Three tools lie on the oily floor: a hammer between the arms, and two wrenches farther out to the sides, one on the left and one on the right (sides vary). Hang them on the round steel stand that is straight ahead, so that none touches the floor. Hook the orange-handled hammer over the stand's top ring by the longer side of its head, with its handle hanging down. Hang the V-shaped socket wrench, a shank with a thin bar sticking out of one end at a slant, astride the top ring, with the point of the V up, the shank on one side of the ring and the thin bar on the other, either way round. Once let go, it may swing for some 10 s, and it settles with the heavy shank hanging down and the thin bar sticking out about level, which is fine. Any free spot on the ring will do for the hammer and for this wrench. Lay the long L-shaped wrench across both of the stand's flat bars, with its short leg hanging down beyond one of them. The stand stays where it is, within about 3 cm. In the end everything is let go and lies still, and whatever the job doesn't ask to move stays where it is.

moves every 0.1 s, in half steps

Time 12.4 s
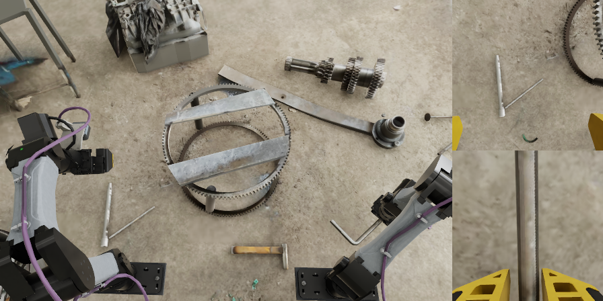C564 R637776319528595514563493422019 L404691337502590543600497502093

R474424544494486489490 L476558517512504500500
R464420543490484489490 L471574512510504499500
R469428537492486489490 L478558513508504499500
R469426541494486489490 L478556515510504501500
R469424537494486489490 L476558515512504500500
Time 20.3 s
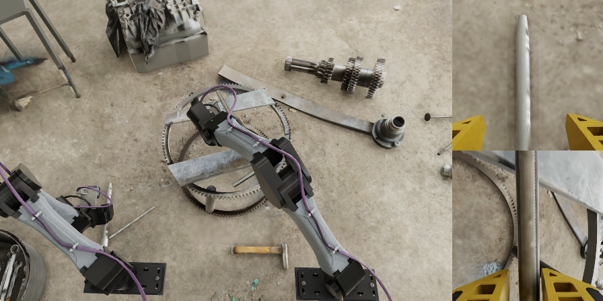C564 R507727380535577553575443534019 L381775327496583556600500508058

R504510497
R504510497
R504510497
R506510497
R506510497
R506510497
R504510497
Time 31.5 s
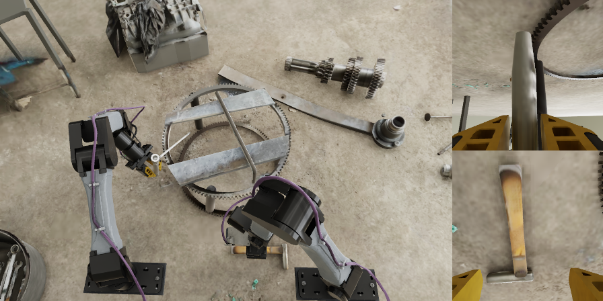C564 R521766295496600499507501600061 L433758354552577462557502582019

R511538474492494499500 L532456465468494486490
R513538474492494499500 L530456466470494486490
R513532476490494499500 L529450462468494486490
R513526478490496499500 L525446462470494488490
R511522478490496499500 L525444462470494488490
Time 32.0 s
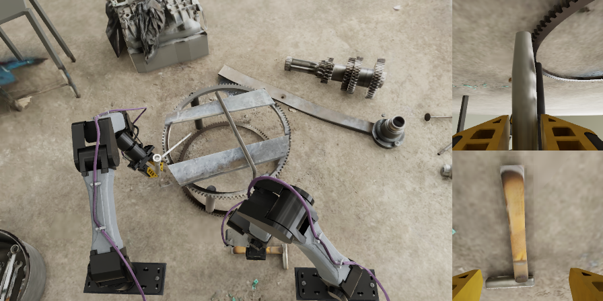C564 R520769295495600499505501600061 L434760355552576462557502582019

R513520478490496499500 L523442462470494488490
R515522476490496497500 L523442462472496488490
R517522475490496497500 L525442462472496488490
R517522475490496497500 L525442462472496488490
R519522475490496497500 L523442462472496488490
R518522473490496497500 L523442462472496488490
R518522473490496497500 L523442462472496488490
R518522473490496497500 L523442462472496488490
R518522473490496497500 L523442462472496488490
R518522473490496497500 L521444463472496488490
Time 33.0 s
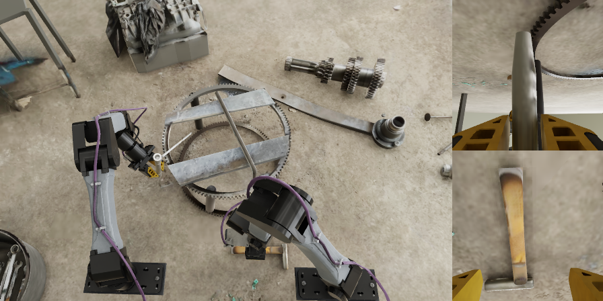C564 R520770295496600499505501600061 L435759354554575461556503583019

R519518475490496497500 L517446463472496490490
R511510480492496499500 L512452468475498493490
R506504485494496501500 L508456471477498495490
R504502487 L506460473479500495490
R506502487 L506460471479500495490
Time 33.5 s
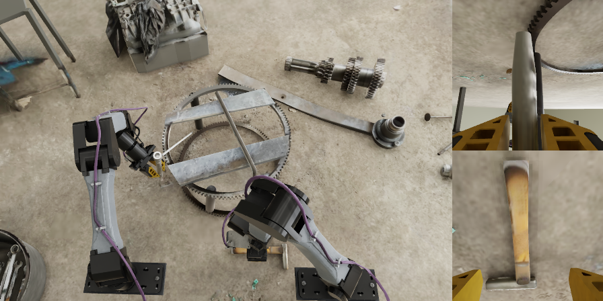C564 R521771294496600498504502600061 L436758354556573460555503583019

R506502487 L504460471479500497490
R506502487 L506462469479500497490
R508502487 L506462469479500497490
R508502487 L506462469479500497490
R508502487 L504462469479500497490
R508502487 L504462469479500497490
R508502487494500501500 L504464471479500497490
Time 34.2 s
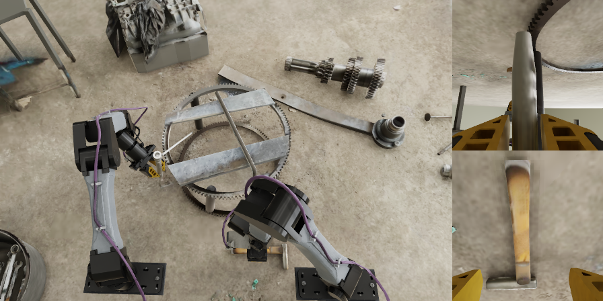C564 R522771293496600497503503600061 L436757353556572459555504583019

R507502489 L504466473481500497490
R503502494 L504466473481500497490
R501502496 L505468475483500496490
R501502496 L503468475483500496490
R502502498 L503468475483500496490
R504502497 L505468475483500496490
R503502495 L503478477485502496490
R504502497 L501492480487504496490
R504502497 L505500489496504488490
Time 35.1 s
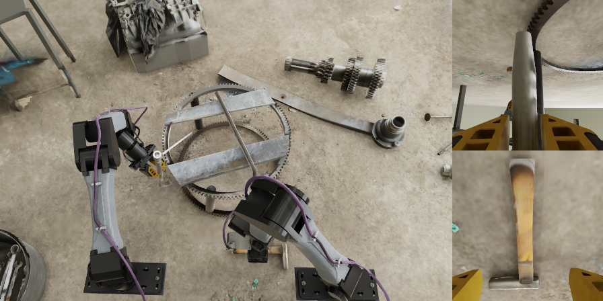C564 R522771292496600496503504600061 L436757354556572460555504583019

R503502495 L510510499502506484490
R503502495 L516516500507506481490
R503502495 L519518505511506478490
R504502497 L519516509513506480490
R503502495 L520516515515506480490
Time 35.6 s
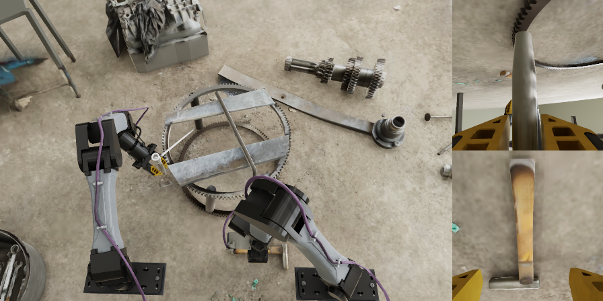C564 R522771292496600496503504600061 L438761357561571465557492582019

R504502497 L520514515513506480490
R504500497 L520512515514506482490
R504500497 L520512513512506482490
R504500497 L520510513512504482490
L520508513510504484490
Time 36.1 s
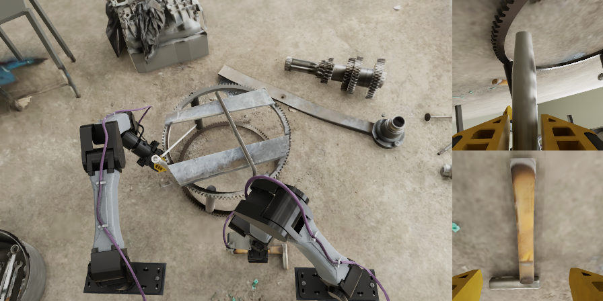C564 R522771292496600496503504600061 L441764363566569471558478579019

L519506509508504485490
L519504509508504487490
L519504509508502487490
L517512506507502489490
L513518504505502493490
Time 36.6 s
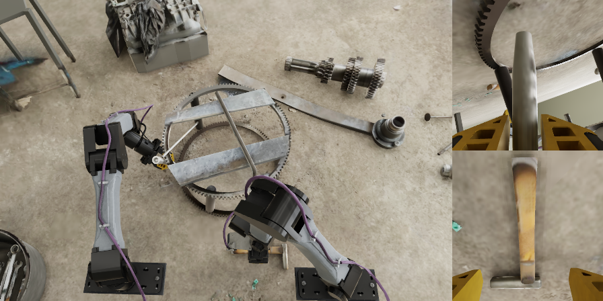C564 R522771292496600495503505600061 L444765366569568475558469576019

L508524503505502495490
L508518499
L506516499502502498490
L504516501502502498490
L504518501504502497490
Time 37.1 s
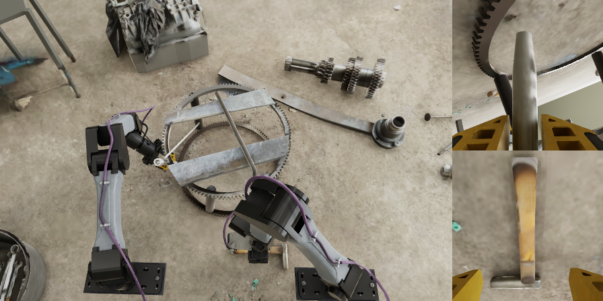C564 R522771292496600495503505600061 L444768367569569477558467574019

L504520499504504499490
L505516495
L503512494
L503512494
L503512492
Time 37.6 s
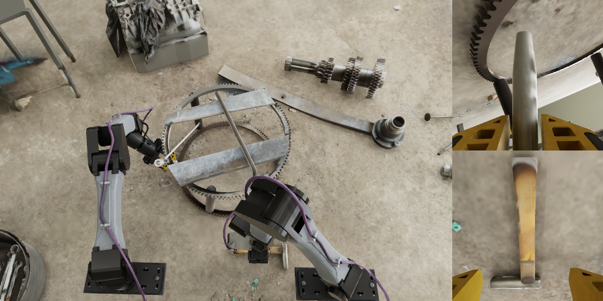C564 R522771292496600495503505600061 L444769368568570478559465573019

L503512492
L503512490
L503512490
L503512490
L503512490
L503512490
L503512490
L503512490
L503512490
L503512490
L501512490
L501512490
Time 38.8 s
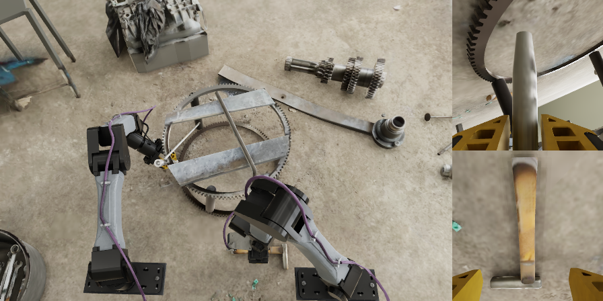C564 R522771292496600495503505600061 L445769368570568479558464573019

L499510490
L499510490
L497512490
L497510490
L497510490
L497510490
L497510490
L497512490
L497510490
R500530500 L497506494498502502514
R502560498 L497504496
R498560500 L499504496
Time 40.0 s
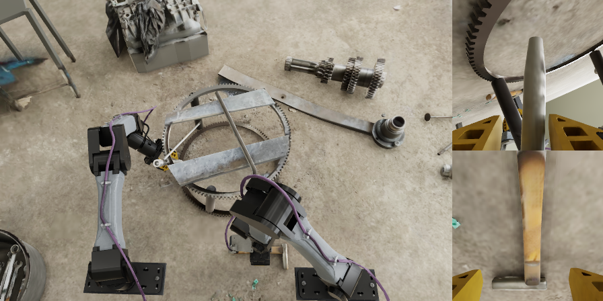C564 R525777290500600493503507600061 L446769368570568478558464573031

R485566510505500505500 L498500498500500500508
R469568521508500511500 L494498501500498500508
R467558523508500511500 L492498501
R474548518507500509500 L492498501500498500506
R474540518507500509500 L492498501500498502506
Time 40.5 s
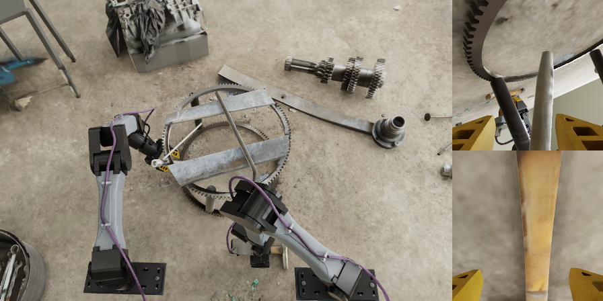C564 R525788290500600492503508600061 L446769368570568478558464573043

R476540517507500509500 L480488505
R478536515507500507500 L471480508
R480526513505500507500 L459468512
R480522513505500507500 L450462515
R480518513505500507490 L435458511
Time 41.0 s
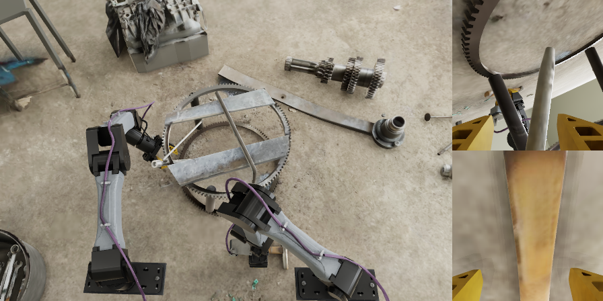C564 R524794290499600493503507600059 L444765371571568479558462572045

R483514510505500505490 L430462504
R485510510505500505495 L437470495
R485506510505500505489 L446480487494504503500
R485506508505500505489 L455488482494504503500
R487506508505500503494 L459492481495504505500
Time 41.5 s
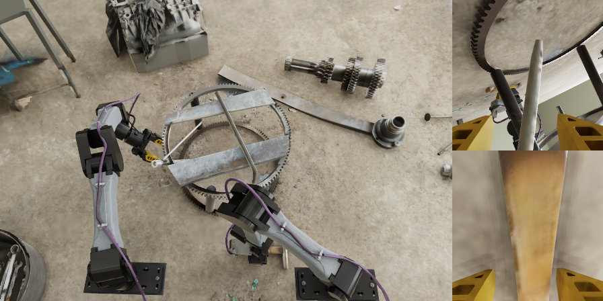C564 R524795291498600494503506600042 L436759373572567480557461573045

R487506508 L461492483495504505500
R487504508 L460490489497502505500
R489504508 L460490491
R489504508 L460492489497502505500
R489504506 L464496489497502506500
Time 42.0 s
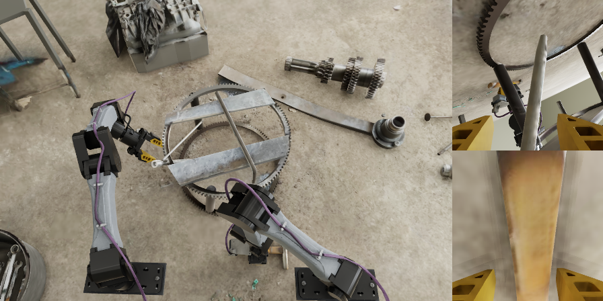C564 R524795291498600494503506600042 L433756373572567480557461573045

R489504506503500504490 L468500490499502506500
R489506508503500504490 L474502487497502505500
R489506508503500504487 L476502487497502505500
R491506505503500504492 L476502489497502505500
R492506503502500502472 L476504489499502506500
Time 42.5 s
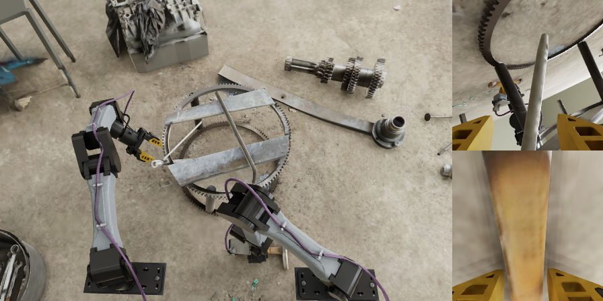C564 R523795291498600494503506600028 L432756373572566479557462573045

R492506503502502502472 L477504491499502506500
R492506503502502502473 L476506489499502506500
R492506503 L477504491
R492506503 L477504491
R492506503 L477504491
R492506503 L477504491
R492506503 L477504491
R492506503 L479502493
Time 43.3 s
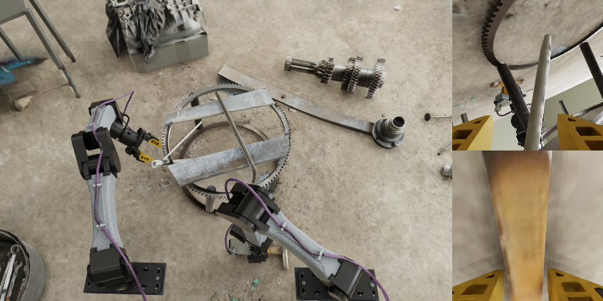C564 R523795291498600494503506600028 L432756372571567478558462573045

R492506503 L481502495
R492506503 L483502494
R492506503 L485502494
R492506503 L485500494
R492506503 L485502494
R492506503 L485502494
R492506503 L485500496
R492506503 L483500496
R492506503 L483500496
R492506503 L485500496
R492506503 L485500496
R492506503 L485500496
R492506503 L485500496
R492506503 L485500496
R492506503 L485500496
R492506503 L485500496
R492506503 L483500496
R492506503 L483500496
R500486500500502500490 L485500496
R506464499497502496490 L485500496
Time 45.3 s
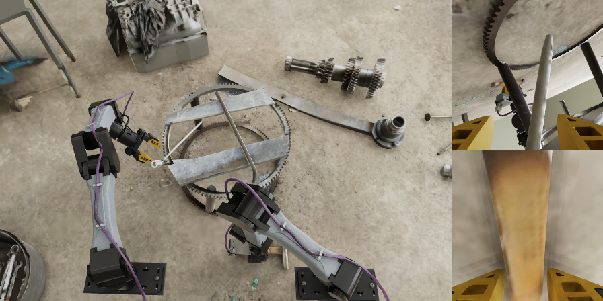C564 R523795291498600494503506600028 L431756372571567478558463573045

R507434493494514499490 L485500496
R512404484488526500490 L485500496
R509400479482538502490 L485500496
R507414477478548505490 L486500498
R508434473477552505490 L488498502
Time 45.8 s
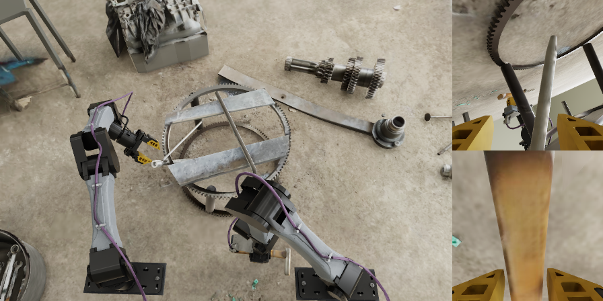C564 R524781289492599488517513598027 L430757371570568477558464573045

R511442464473554506490 L494496503
R511446460468556504490 L499494504
R505448463469556506490 L499494504
R497450466467556509490 L499494504
R495452466467556509490 L499494504
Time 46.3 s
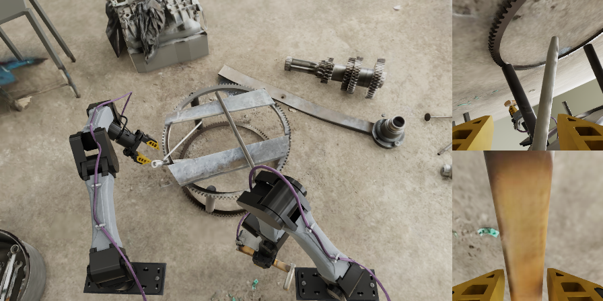C564 R527774284483596477544528586027 L430757371570568477558464573045

R495452464465556507490 L499494504
R495452462463556507490 L499494504
R491454465461554507490 L499494504
R487456467458554506490 L499494504
R484458472456554506490 L499494504
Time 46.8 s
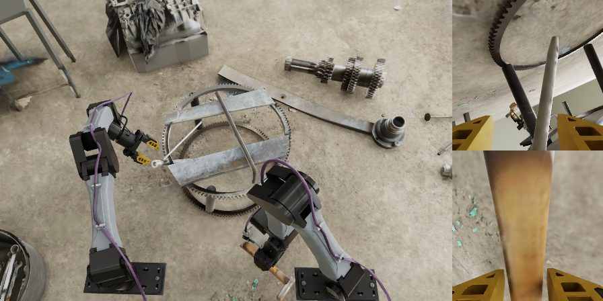C564 R528769280472591469565542563027 L429757371570568477558464573045

R480458472454554506490 L499494504
R482456472452554507490 L499494504
R480456471450552507490 L499494504
R478454473451552509490 L499494504
R476452473449552509490 L499494504
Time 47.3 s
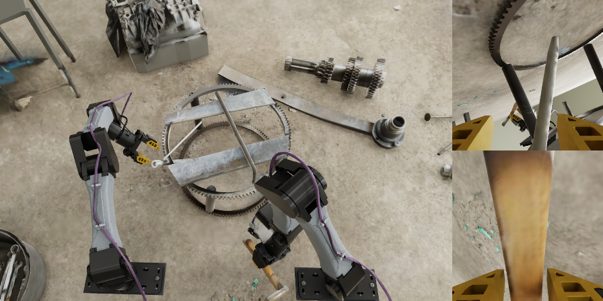C564 R526766279459583462577553534027 L429757371570568477558464573045

R475452477447552509490 L499494504
R475452477445552510490 L499494504
R473450480445552510490 L499494504
R471450482443552512490 L501494504
R470450484441550512490 L501494504
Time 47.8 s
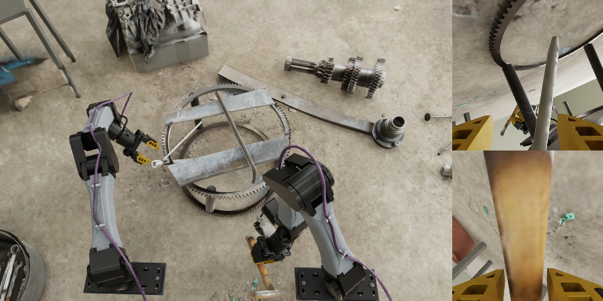C564 R524762280446574460581559500027 L429757371570568477559464573045

R470448484441550514490 L501494504
R468448486439550514490 L501494504
R468446488440550516490 L501494504
R467446494440550516490 L501494504
R467442498440548518490 L501494504
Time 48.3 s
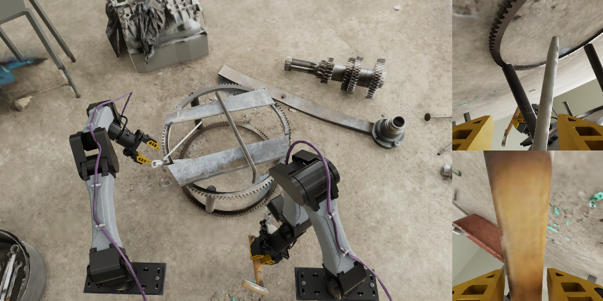C564 R521758281433563461574557465027 L429757371570568477559464573045

R468440502440548520490 L501494504
R471438506439548523490 L501494504
R471438512439546523490 L501494504
R472438518439544525490 L501494504
R475436526439542525490 L501494504
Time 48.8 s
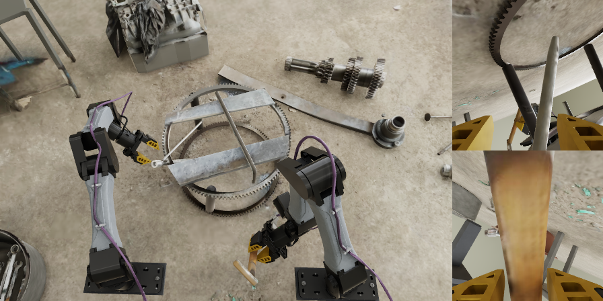C564 R520754284421552467559545433027 L429757371570568477559464573045

R478436533441542526490 L501494504
R480436543441540528490 L501496504
R482436547441540528490 L501496504
R485438553442538530490 L501496504
R491438552440538531490 L501496504
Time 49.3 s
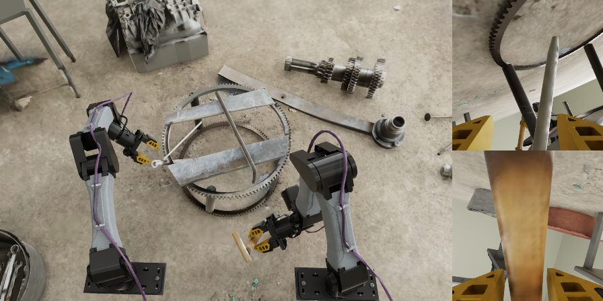C564 R520750293412541477536528411027 L429757371570568477559464573045

R495440553440534533490 L501496504
R498442555442532532490 L501496504
R498444557448528533490 L501496504
R499446555450526533490 L501496504
R500454557454524535490 L498496502
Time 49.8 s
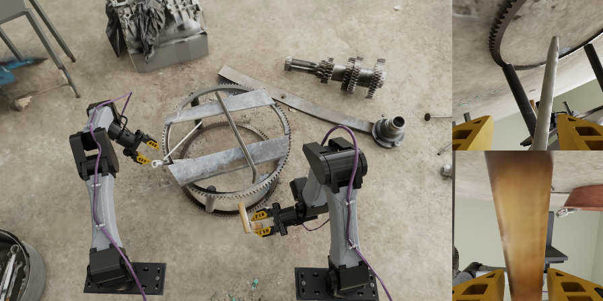C564 R522748305406532488515507401027 L429757371570568477559464573045

R500460561458522534490 L501496504
R496470559466516533490 L501496504
R490474560476510532490 L501496504
R485476551486504530490 L498496502
R483474541492502529490 L501496504
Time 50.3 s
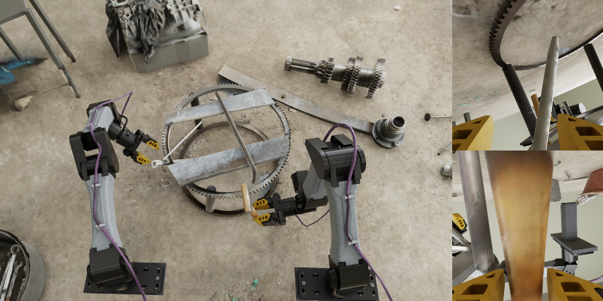C564 R522751314404527492506492400027 L429757371570568477559464573045

R484472532494500527490 L500496502
R484472530498500527490 L501496504
R483472535500498528490 L501496504
R482472533502498528490 L500496502
R484472529502496528490 L500496502
